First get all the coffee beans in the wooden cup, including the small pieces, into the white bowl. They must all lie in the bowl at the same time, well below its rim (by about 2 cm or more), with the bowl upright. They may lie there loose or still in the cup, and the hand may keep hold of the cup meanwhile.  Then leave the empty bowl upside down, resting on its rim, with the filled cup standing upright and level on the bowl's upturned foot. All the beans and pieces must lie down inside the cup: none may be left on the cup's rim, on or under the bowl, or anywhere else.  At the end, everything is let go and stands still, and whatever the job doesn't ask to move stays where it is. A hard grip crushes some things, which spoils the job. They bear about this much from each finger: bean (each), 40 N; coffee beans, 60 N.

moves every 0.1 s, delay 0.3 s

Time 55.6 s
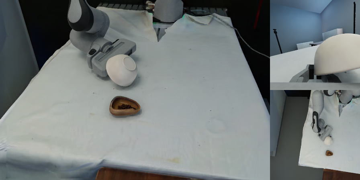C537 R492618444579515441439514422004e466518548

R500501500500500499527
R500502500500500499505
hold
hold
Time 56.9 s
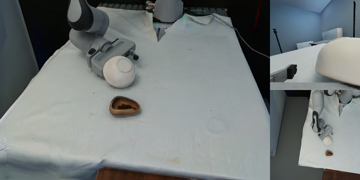C537 R490619445579517441438515423080e466517549

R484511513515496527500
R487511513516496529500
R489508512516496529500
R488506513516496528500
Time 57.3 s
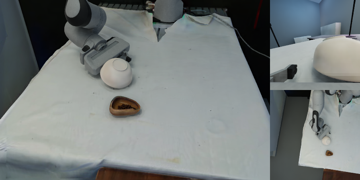C537 R482623448573536442435511425077e469511547

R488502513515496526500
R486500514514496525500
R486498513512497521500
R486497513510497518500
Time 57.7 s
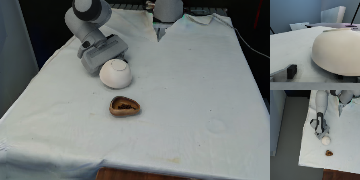C537 R479626450561561449433505426077e475503541

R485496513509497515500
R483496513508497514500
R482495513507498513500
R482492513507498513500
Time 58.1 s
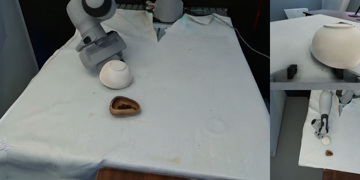C537 R475627452550575457433501426077e481496537

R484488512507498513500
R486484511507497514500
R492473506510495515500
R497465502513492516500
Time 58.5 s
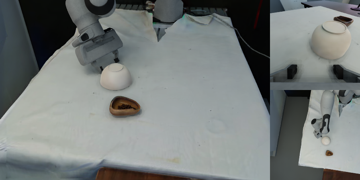C537 R469626456542582462433499426077e485493536

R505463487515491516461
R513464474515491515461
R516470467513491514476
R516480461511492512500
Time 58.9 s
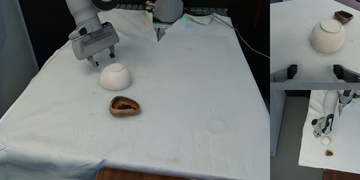C537 R466620456532591473437499423061e493487532

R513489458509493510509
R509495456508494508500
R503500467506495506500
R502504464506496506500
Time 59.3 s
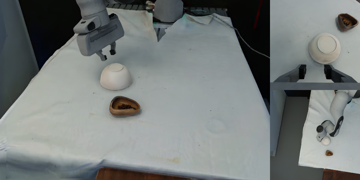C537 R473611446522596486442502419038e504482526

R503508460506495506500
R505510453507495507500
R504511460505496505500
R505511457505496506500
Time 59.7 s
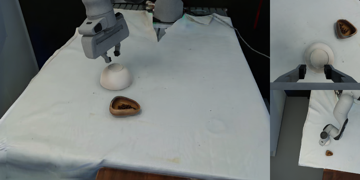C537 R477608437518598492444504417038e509484521

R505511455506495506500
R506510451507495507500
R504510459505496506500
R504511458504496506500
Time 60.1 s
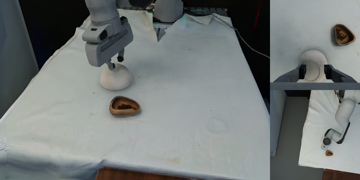C537 R481609426515599498446506416038e512489515

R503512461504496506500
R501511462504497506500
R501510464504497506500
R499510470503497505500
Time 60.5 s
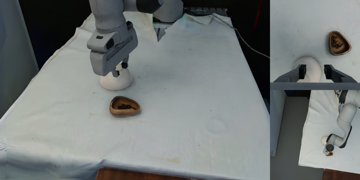C537 R485609416512599502448508415038e514495509

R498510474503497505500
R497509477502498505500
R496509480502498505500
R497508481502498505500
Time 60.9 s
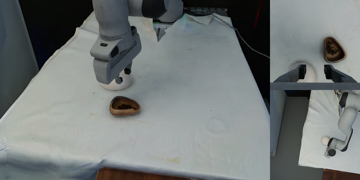C537 R487610409510599505450510414038e515500505

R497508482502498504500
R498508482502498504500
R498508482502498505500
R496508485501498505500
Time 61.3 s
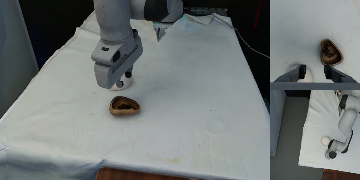C537 R488610405509599507450510414038e516504503

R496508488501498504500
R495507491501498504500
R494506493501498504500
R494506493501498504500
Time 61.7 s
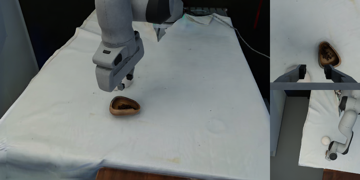C537 R488610402508599507450510414038e517506501

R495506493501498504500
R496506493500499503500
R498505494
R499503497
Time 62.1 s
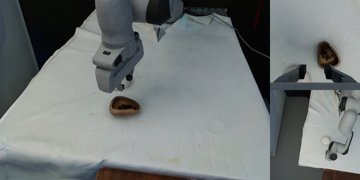C537 R487611402507599508451510413038e517507501

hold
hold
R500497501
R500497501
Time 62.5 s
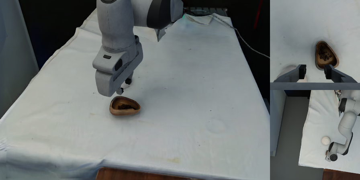C537 R487613400505600508451509413038e517509500

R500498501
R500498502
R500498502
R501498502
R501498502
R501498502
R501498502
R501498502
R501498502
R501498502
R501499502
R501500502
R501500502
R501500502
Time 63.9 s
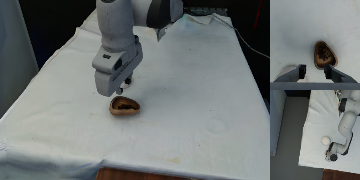C537 R487612400505600508451509413038e517509500

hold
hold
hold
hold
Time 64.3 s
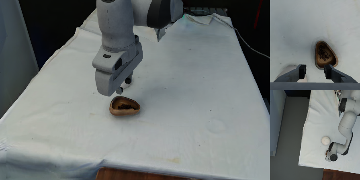C537 R487612401505600508451509413038e517509500

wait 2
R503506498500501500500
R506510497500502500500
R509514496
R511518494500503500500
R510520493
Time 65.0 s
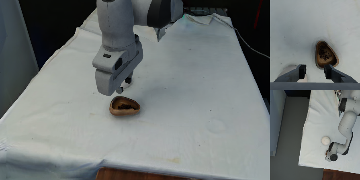C537 R487612401505600508450510414038e517509500

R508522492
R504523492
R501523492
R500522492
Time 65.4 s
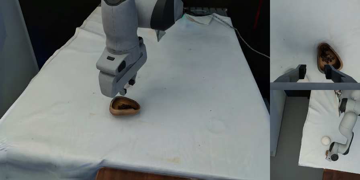C537 R490615401505599509448510415038e518509499

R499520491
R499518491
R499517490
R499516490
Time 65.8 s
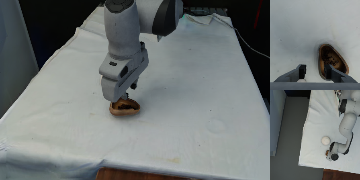C537 R491619402505599509448510415038e518511499

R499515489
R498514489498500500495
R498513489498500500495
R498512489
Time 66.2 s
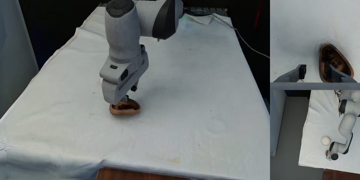C537 R491621402505599509448510415038e518512498

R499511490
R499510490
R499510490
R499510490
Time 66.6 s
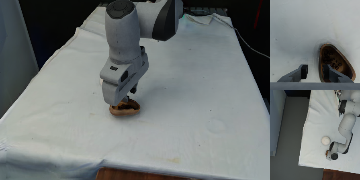C537 R491622402505600509448510415030e518513498

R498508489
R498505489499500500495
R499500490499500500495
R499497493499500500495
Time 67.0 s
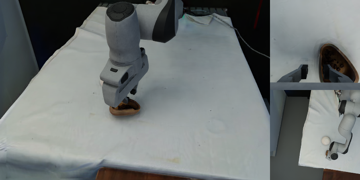C537 R491624402505599509448510415030e517515497

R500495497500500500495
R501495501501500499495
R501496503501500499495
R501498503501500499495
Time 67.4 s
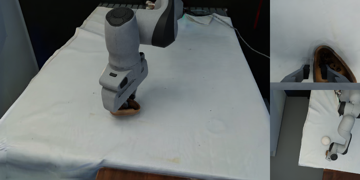C537 R490625399504600507448508415020e517518497

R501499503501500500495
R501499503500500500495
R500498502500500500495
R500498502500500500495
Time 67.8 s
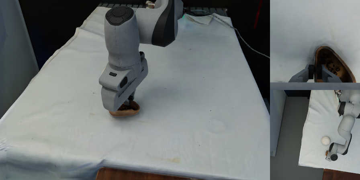C537 R490625399505600508448509415007e517518497

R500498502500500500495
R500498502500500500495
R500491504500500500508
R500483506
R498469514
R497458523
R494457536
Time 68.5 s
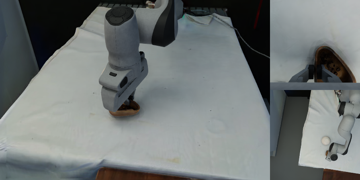C537 R490624399505600508448509415006e517516497

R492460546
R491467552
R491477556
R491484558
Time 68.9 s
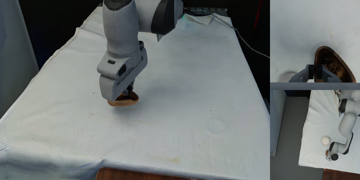C537 R489614403505600508447509416006e517507501

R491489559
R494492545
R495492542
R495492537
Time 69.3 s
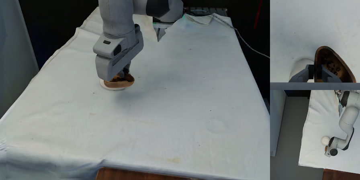C537 R486608417505599509446510416006e517495508

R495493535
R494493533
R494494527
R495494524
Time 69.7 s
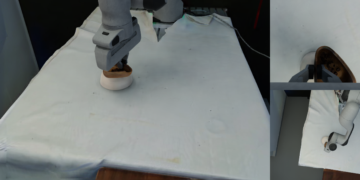C537 R485608428505599509446511416006e517488513

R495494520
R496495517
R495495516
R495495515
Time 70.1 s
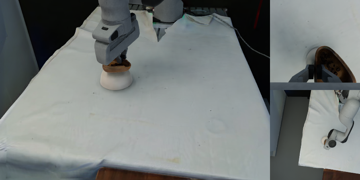C537 R484607434505599509446511416006e517484516

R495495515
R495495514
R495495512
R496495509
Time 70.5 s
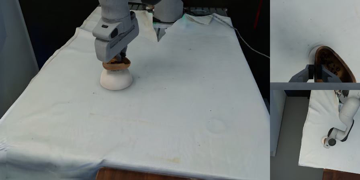C537 R484607437505599509447511416006e517483518

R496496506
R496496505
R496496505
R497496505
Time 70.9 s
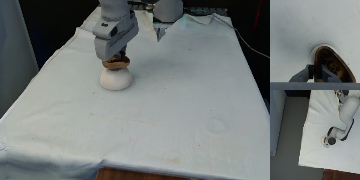C537 R483607439505599509447511416006e517482519

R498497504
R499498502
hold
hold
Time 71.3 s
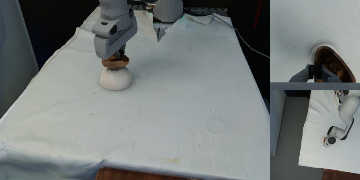C537 R482606440505600508448509415006e517481520

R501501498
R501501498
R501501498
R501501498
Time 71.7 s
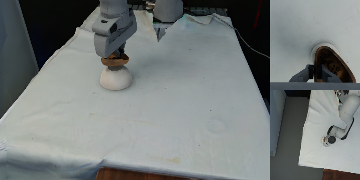C537 R482605440505600508448509415006e517480521

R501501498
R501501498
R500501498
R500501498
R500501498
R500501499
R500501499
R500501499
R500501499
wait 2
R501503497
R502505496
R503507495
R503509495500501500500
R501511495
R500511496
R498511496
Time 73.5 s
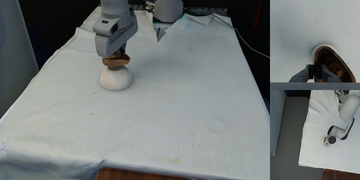C537 R484606440505600508449509415006e517480520

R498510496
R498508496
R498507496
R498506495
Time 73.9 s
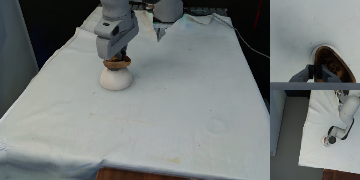C537 R484608440505600508449509415006e517481519

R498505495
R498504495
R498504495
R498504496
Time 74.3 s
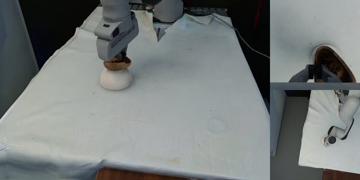C537 R484609440505600508449509415006e517482519

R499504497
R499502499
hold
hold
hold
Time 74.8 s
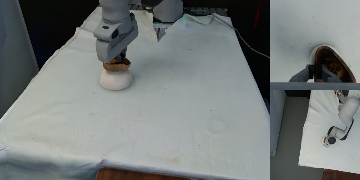C537 R483610439505600508448509415006e516483518

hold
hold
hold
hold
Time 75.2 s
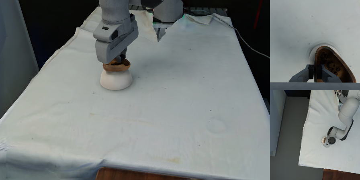C537 R483610439505600508447509415006e516483518

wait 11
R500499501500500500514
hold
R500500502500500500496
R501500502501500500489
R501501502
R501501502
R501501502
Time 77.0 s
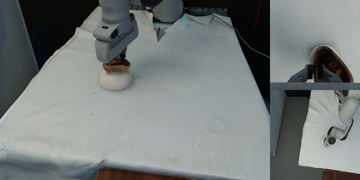C537 R483609438505600507447509415005e516483518

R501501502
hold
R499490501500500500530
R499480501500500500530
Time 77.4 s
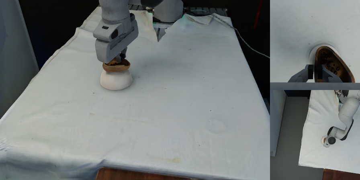C537 R483609439505600508447509415007e516483518

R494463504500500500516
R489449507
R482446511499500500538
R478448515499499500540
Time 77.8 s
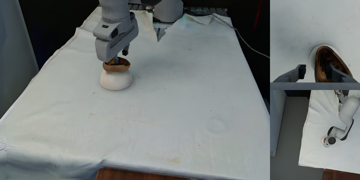C537 R483606439505600508447510416039e517481520

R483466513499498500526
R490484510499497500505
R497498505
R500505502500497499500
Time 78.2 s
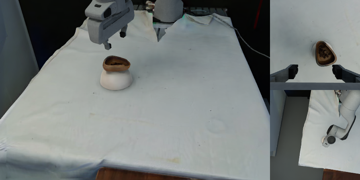C537 R478590442505600508445509417079e518475526

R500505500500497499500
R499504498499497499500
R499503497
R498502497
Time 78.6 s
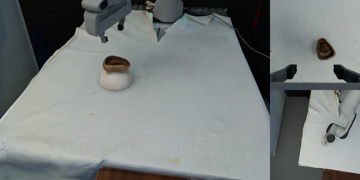C537 R477589444505600508445510417078e519473529

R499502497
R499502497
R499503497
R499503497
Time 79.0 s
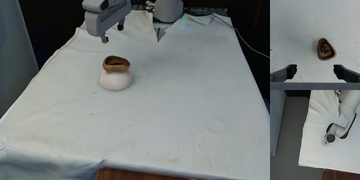C537 R477589444505600508448510415078e519473529

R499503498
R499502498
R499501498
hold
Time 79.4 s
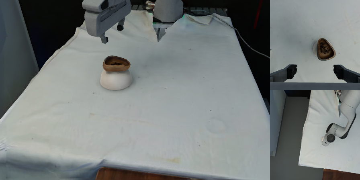C537 R477589443505600508448509415078e519473529

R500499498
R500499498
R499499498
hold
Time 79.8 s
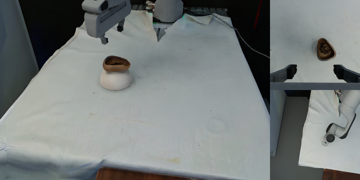C537 R477590443505600507447509415078e519473529

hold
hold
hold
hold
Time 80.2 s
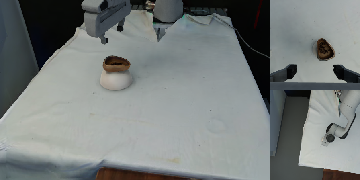C537 R477589443505600507447509415078e519473529

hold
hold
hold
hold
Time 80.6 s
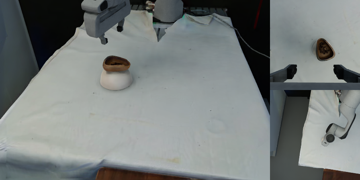C537 R477590443505600507447509415078e519473529

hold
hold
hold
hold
